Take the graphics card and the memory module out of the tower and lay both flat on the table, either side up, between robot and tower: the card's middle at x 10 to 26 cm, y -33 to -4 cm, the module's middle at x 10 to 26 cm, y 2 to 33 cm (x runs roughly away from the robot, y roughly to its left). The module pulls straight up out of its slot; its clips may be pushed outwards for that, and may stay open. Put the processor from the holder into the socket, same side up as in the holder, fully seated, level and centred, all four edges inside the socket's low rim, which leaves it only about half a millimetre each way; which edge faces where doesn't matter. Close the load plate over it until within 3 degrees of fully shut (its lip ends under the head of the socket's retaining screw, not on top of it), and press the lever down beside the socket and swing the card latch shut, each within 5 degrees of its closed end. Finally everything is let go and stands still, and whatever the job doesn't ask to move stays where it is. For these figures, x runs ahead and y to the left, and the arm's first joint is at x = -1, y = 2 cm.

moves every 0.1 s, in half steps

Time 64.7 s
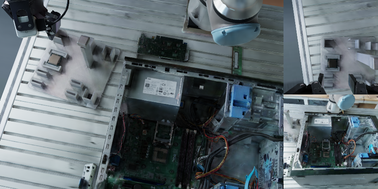C568 R437682365500600500595500468052

R492506500
R496504501
hold
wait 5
R498518500
R494562499
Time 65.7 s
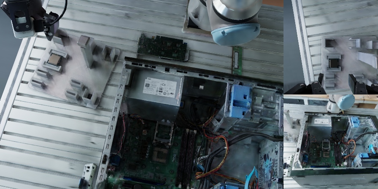C568 R436684365500600500594500467052

R492622500
R497672503
R503690503
R509668504
R511620504
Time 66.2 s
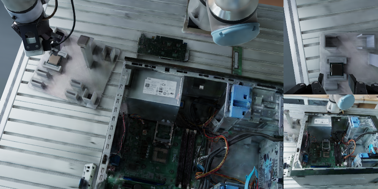C568 R435706365500600500594500467052

R511574502
R506540501
R504520501
R504510499
R502502500
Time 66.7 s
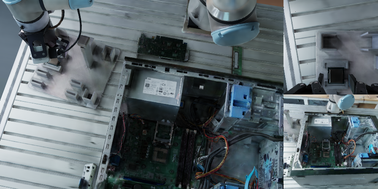C568 R436714366500600500594500467052

R500496500
R500494500
R500492500
R498492500
R498492499
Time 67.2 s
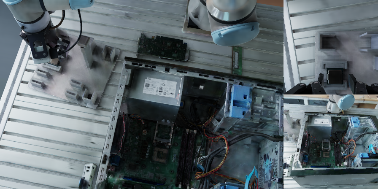C568 R436714366501600500594499467052

R496494499
R498496499
hold
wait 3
R500508500
R500512500
